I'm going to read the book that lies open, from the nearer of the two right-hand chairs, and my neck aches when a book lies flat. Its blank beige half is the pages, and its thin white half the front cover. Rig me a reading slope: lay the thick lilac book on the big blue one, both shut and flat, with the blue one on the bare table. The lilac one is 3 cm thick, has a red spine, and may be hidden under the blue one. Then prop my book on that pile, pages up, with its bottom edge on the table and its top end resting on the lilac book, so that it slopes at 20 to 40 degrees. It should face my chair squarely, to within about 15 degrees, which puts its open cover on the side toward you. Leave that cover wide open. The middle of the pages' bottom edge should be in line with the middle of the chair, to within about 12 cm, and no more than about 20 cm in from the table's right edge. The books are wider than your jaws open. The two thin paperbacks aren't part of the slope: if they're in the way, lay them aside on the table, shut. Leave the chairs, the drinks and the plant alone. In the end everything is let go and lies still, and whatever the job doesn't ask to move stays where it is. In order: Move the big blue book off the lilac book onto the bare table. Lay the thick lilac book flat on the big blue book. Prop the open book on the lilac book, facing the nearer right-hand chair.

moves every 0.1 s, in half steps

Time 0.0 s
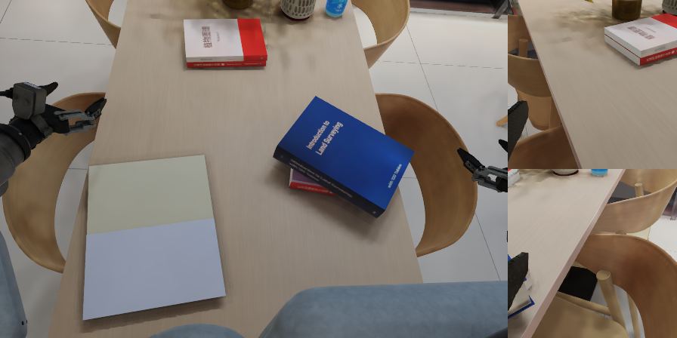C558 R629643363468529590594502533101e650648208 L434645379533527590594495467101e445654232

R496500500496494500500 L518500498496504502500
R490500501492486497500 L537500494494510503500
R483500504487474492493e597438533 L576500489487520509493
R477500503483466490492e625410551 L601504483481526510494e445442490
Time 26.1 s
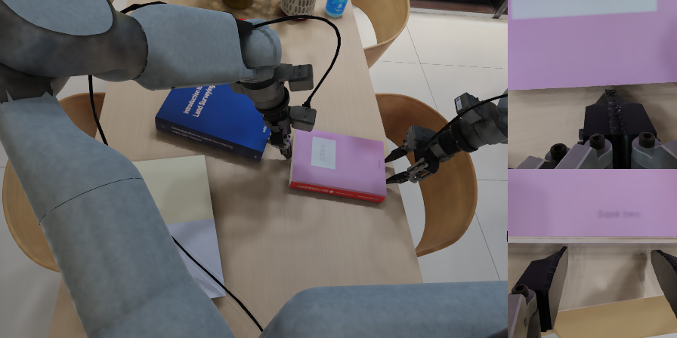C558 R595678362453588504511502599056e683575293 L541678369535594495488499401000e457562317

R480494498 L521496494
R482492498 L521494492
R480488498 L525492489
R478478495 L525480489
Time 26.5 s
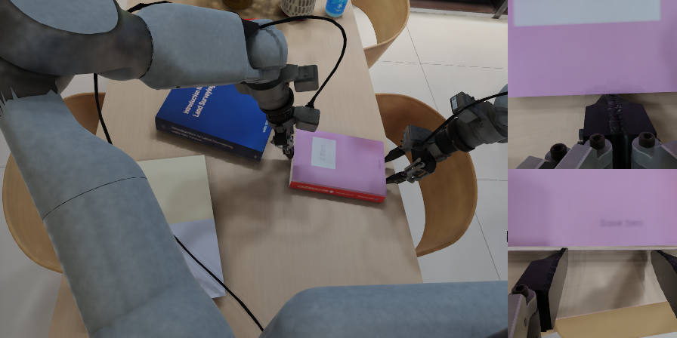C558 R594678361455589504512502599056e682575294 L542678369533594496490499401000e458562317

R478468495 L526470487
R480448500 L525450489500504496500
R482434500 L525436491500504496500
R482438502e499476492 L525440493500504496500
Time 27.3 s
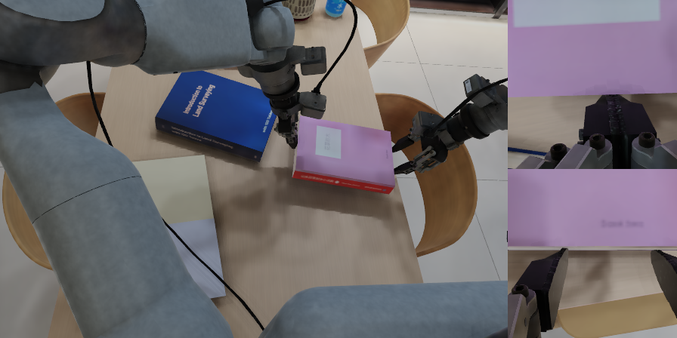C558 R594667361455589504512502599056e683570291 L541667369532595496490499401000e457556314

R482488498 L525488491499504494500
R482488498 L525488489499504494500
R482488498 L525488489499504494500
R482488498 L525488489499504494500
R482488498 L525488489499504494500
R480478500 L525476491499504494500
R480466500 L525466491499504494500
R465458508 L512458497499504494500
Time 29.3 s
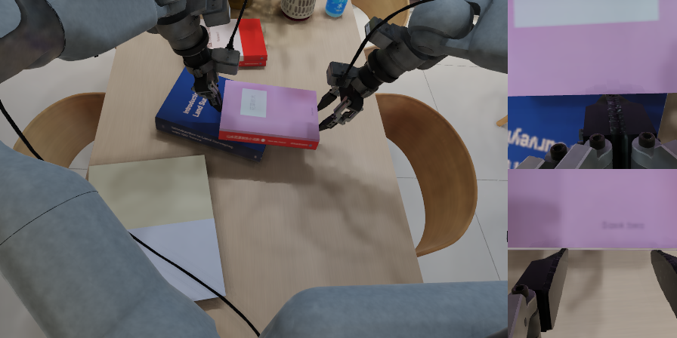C558 R551661383457590499503503600056e646558326 L498660385532595499499499400000e444559305

R389482535501492508500e411496542 L450488530501500494500
R387482533501492508500e409498538 L450492528501500494500
R392484532501492506500 L456494529501498494500
R404488525501492508500 L469500525499500494500
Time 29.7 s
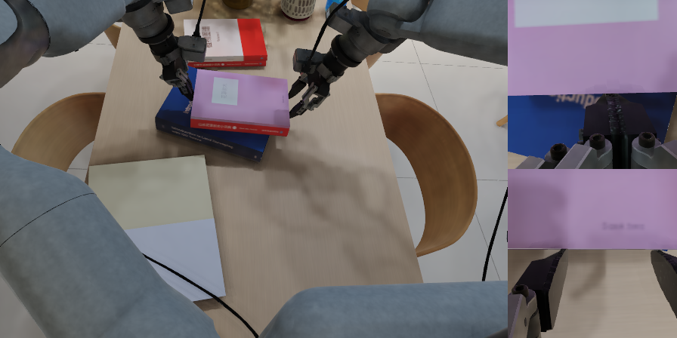C558 R536662391458591498500502600056e630560333 L483660391532595500502499400000e443562305

R413490520501494510500 L480504520499500494500
R433496508499496510500 L498508514
R448502500499496508500 L513510508501504494500
R460502495499496508500 L528512501501504494500
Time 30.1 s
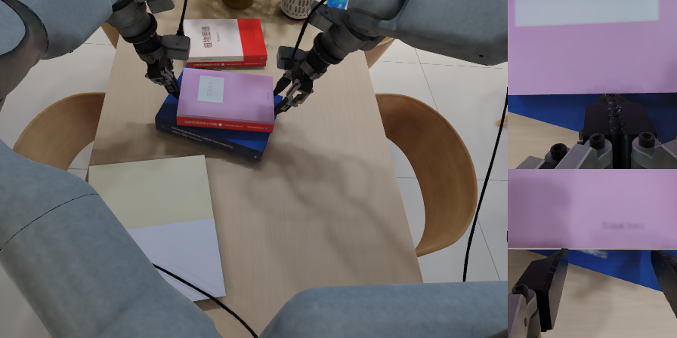C558 R529665394457590497499502600056e623563336 L476664394532595501504499400000e443565307

R465500492499496508500 L532512498501504494500
R467494490501496508500 L535504496499506494500
R467488488501496506500 L533498494498506496500
R467484488499496506500 L535496496498506496500
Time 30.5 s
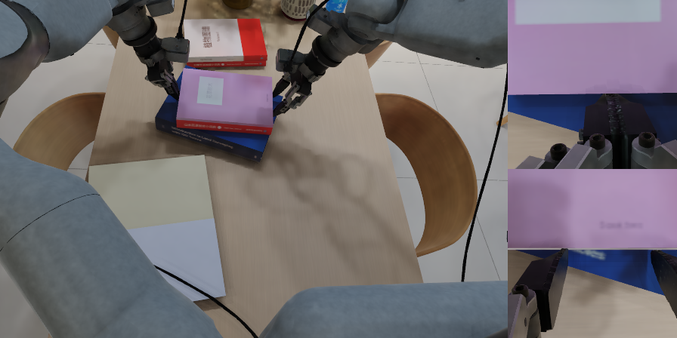C558 R529666394456590498499502600056e623564336 L476665395532595501505500400000e443566307

R467484488499496508500 L535496496498506496500
R467484490499496508500 L535496496499506494500
R467484488499496508500 L535496494499506494500
R467484488499496508500 L535496494499504494500
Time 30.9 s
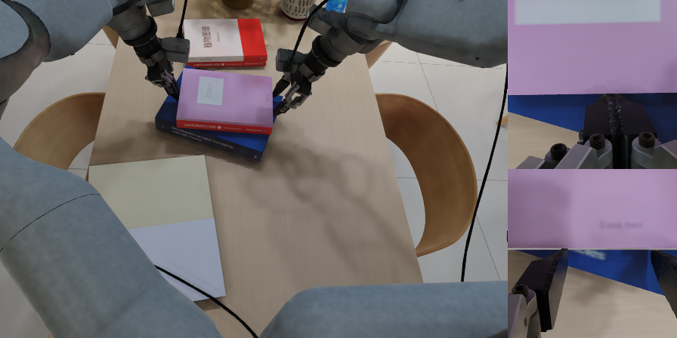C558 R529666394457590498499502600056e623564336 L476665395532595501504500400000e443566307

R467484488499496506500 L535496496498504496500
R485488492499496506500 L517496496500506496500
R500490496499496508500 L500498496501506494500
R514490498499496506500 L483498494499504494500
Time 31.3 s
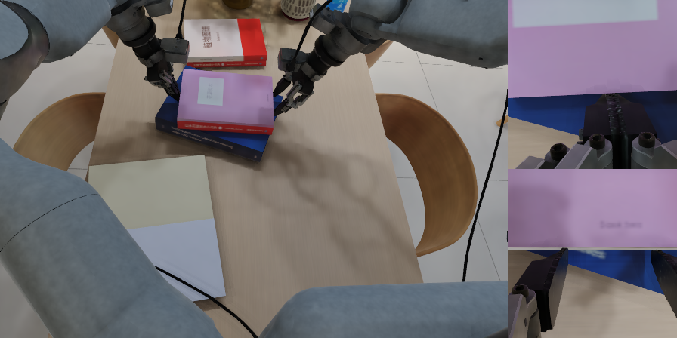C558 R530665394454589497497502600056e624564336 L476665394534594500502499400000e443566307

R528492501 L466496498
R518474498 L464478494
R501458490 L474460485
R479448471 L472456465502496498500
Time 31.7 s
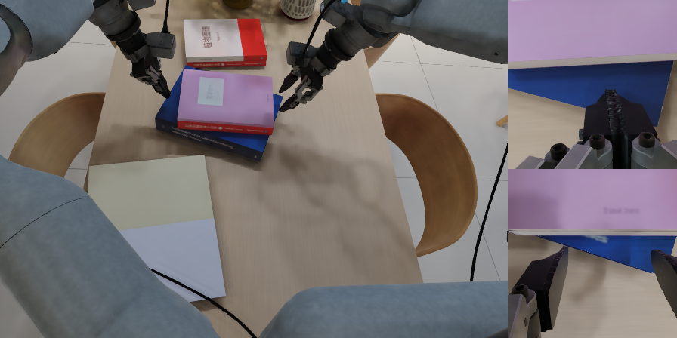C558 R532660393454589497497502600056e627561334 L470660391536593500502499400000e439566303

R470450460 L466466446500494496500
R457464437500500502487 L453482418498494496500
R447476419500500502487 L449490405500494496500
R439490398498498502476 L442496393501492494500
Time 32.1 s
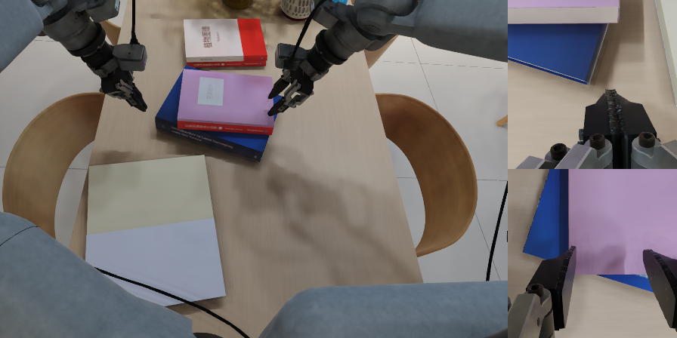C558 R524654381454589498499502600043e628555331 L460656375538592503508500400000e428564285

R434494394500498502482 L441498386501492492500
R434498390500498500474e475462489 L439498382501492492500
R433500387498496500482e461454487 L439498384501492492500
R443514401500496498482 L446502393501492492500
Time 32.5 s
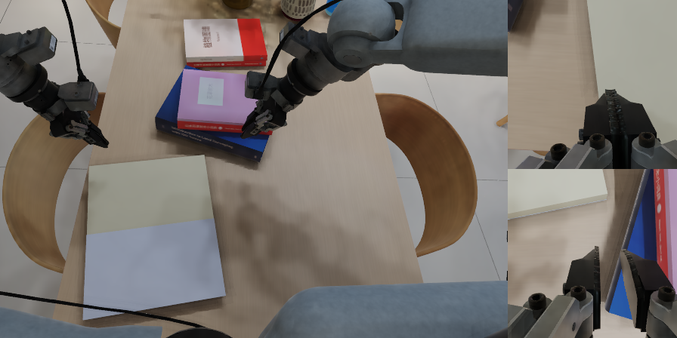C558 R511653361453588498500502600015e624550330 L446657351542591505514499401000e417573258

R448528407500498500489 L449506399501492492500
R453542418498498500488e457496507 L456522412503494492500
R460556427498498500494e451500508 L460536427503494492500
R479550455 L476538449501496494500
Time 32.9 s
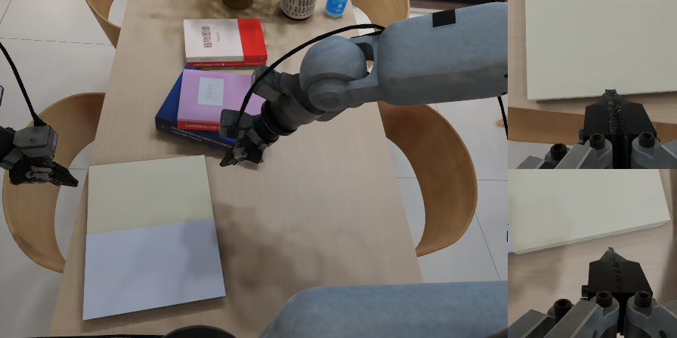C558 R502662347453588499500501600000e617549331 L436663333546588508519499402000e415589239

R490540469 L485530472
R494520485 L495514489
R497508492 L498506496
R496500498
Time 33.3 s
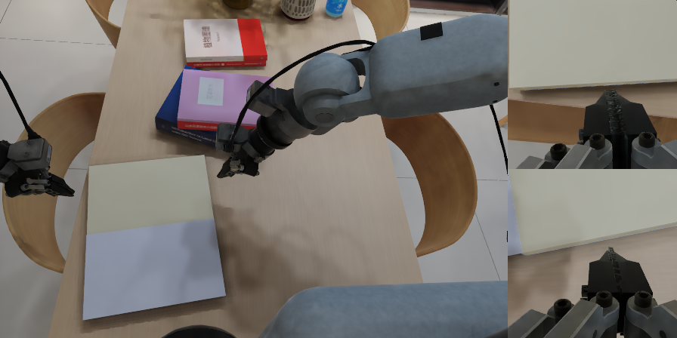C558 R501666344453588498499502600000e615551333 L435666331547588508519499402000e415592235

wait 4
R498510500 L500510498
R500520500 L500520498502498500500
R502538498 L500536496
R502548500 L503548494
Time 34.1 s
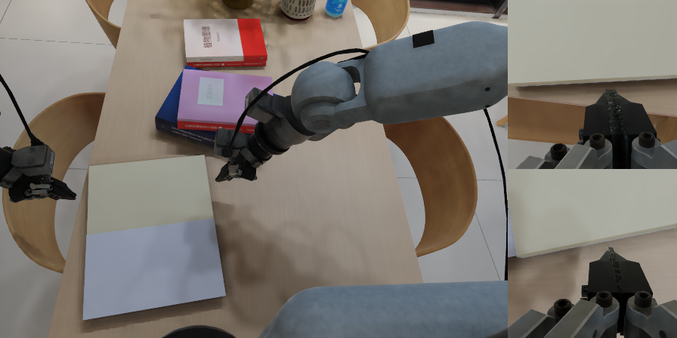C558 R500670344453588498499502600000e613554334 L435671331546588510520501402000e415593235

R502548498 L503548492
R504540500 L501544494
R496530500 L504530498
R490522499 L510520499
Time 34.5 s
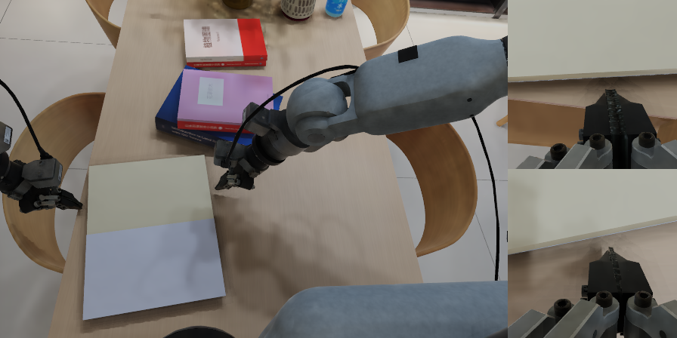C558 R500678343453588498499502600000e611559336 L435679331546588510521500402000e415591236

R484508496 L518508502
R482500498e493518507 L524502503
R481494494e495516505 L520498502
R481490490 L516496500
